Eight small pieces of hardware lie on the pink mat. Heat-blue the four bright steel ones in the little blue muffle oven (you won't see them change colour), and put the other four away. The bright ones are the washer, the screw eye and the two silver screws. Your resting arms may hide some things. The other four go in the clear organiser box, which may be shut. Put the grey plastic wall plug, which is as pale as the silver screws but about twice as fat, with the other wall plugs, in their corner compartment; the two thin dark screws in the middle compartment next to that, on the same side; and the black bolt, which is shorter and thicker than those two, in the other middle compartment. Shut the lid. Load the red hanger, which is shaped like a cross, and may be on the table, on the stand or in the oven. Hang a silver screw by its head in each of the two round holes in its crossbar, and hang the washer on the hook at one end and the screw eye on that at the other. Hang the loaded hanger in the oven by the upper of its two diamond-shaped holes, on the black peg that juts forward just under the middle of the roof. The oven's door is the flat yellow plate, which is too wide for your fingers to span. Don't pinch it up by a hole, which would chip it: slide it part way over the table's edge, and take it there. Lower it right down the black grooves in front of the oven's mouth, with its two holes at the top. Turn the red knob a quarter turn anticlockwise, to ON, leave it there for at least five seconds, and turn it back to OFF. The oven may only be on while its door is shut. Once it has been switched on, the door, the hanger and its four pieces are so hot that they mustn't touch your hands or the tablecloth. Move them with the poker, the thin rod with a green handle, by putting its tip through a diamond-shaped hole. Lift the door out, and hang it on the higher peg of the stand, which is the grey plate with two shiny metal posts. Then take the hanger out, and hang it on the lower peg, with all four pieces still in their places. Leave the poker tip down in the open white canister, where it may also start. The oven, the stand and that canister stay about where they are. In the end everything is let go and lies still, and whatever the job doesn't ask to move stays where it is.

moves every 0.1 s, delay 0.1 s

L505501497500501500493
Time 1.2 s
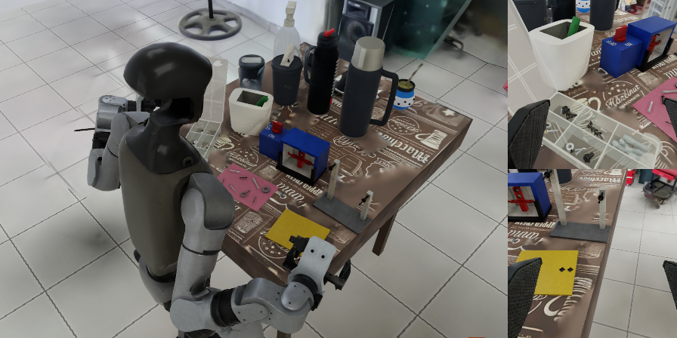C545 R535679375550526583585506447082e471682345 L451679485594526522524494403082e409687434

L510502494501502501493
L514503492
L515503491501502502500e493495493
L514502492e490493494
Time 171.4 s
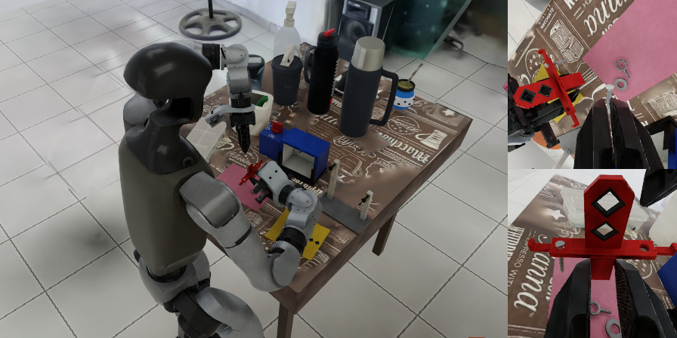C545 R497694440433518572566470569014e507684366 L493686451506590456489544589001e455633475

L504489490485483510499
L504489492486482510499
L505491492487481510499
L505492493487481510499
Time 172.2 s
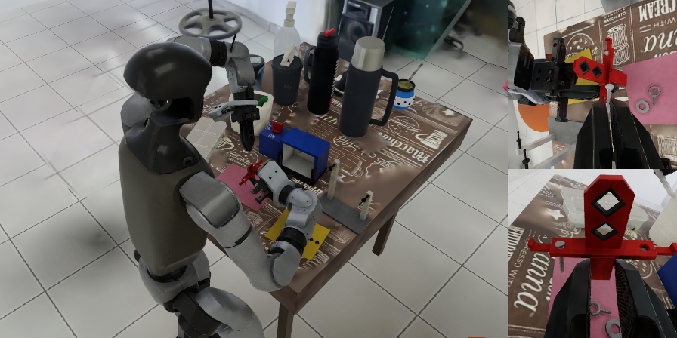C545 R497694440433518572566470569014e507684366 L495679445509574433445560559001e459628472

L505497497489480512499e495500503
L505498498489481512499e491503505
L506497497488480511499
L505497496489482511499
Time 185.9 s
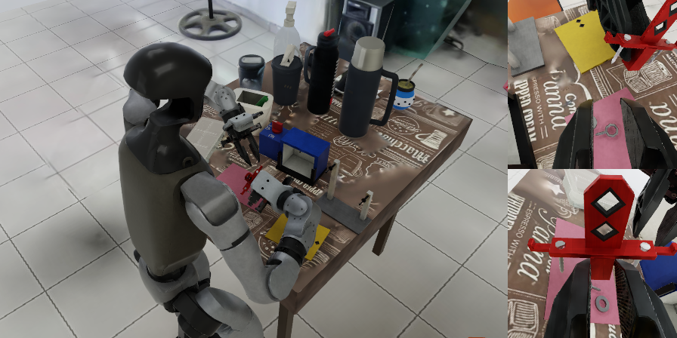C545 R498693433442528576558448563014e505682358 L500691445544558431412510453018e444636478

R502501493502501492490 L503512501505496505500
R502501494502501492490 L503512501505495506505
R503501492502502491490 L504513502506494507505
R503502490502502490490 L503515502506493508500
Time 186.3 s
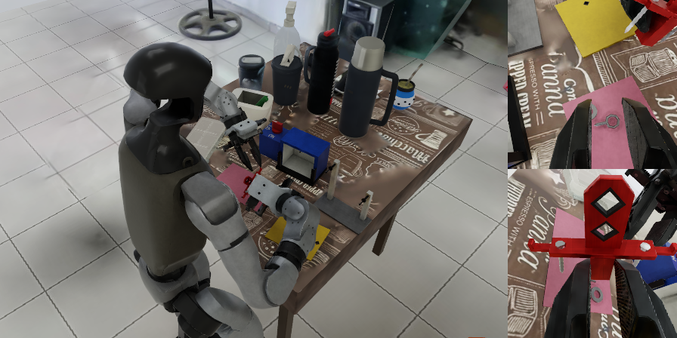C545 R499693431446531578553440560014e504681354 L501695446543566438415508449021e445636478

R503501492502502491490 L502515503506493507500
R503501493502501492490 L502514503506492507505
R502501493502501493490 L502512503506492508505
R502502493501501493490 L502511503505493508500
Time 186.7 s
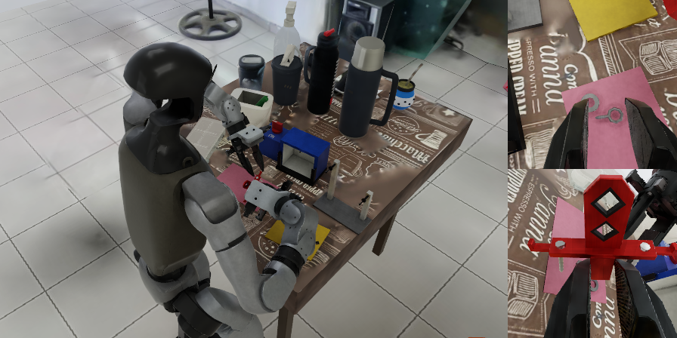C545 R500693428451533580548433557014e502680351 L502700446542573446418505442026e449635478

R502502494501501494490 L502510503505494507500
R502502495501501495490 L501508503504495505500
R502502496500501496490 L502507503505494505505
R501502496500501496490 L502507503505494506505
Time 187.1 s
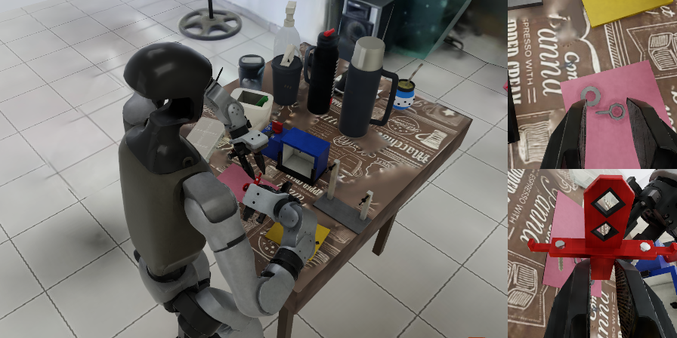C545 R500692427453534582544429555014e501679350 L503703446540579453422502437028e452635477

R501503496500501497490 L502507502505494507500
R501503496 L502505503504494506500
R501503496499501498490 L502504503505494505500e505501498
R502503496 L502503504504495504500
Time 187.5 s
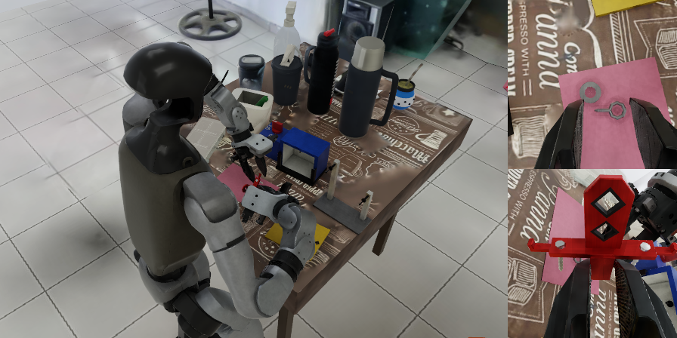C545 R500692426455535582542427554014e501679349 L503706446536584459426500433032e456634475

R501503497 L502504503504495504500
R501503498e496503500 L502504502505495506500
R500503498e496503500 L503505503506494507500
R500503498 L503503504506494506500
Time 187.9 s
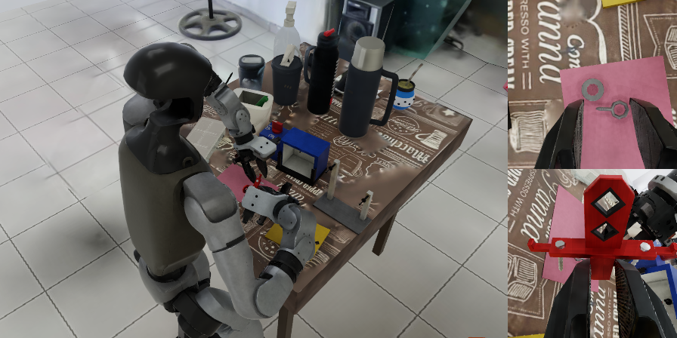C545 R501692426456535583541426553014e500679349 L504707446533588465429499429032e458634474

R500503498 L503503505506493506500
R500503498 L504503505506492507500
R500504498 L503502505505494505500
R500504498 L503501506505494504500
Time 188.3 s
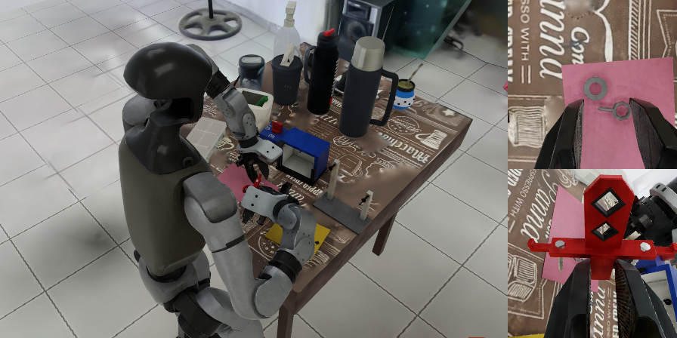C545 R501692426456535582541426553014e500679349 L505709446528592473435498424032e463633472

R500504498 L502501505505495504500
R500504498 L502500504503496503500
R500503498 L502499504502498501500
R500502499 L502498504
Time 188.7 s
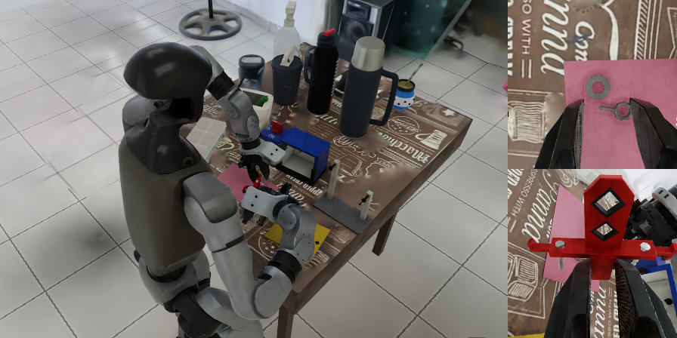C545 R500692426456535582541426554014e500679349 L505709447525594477438497422032e465633470

L501498504
L501498503
L501498504
L501499503
L501499503
L501498503
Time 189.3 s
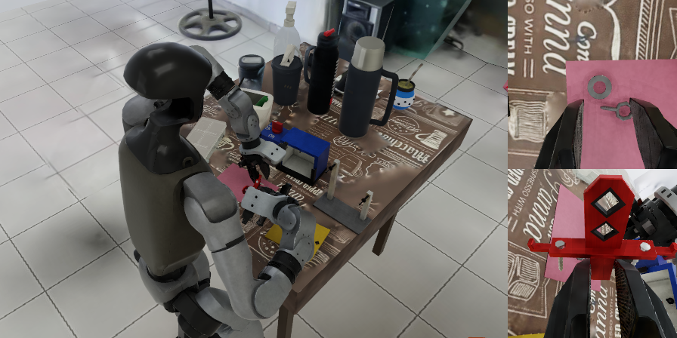C545 R501693426456536582541427554014e500679349 L505709447525594477438498421032e465633470

L501498503
L501499503
L501499503
L501499503
L501499503
L501499503
L500499503
L500499502
L500499502
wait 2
L501505501
L502511501
L503514501
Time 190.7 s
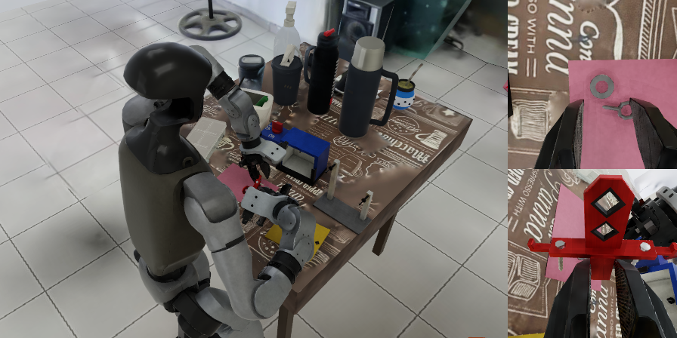C545 R501693425456536582541427554014e500679349 L506710447525594478439498421032e466633470

L502511501
L502510501
L501510501
L501508500e499511503
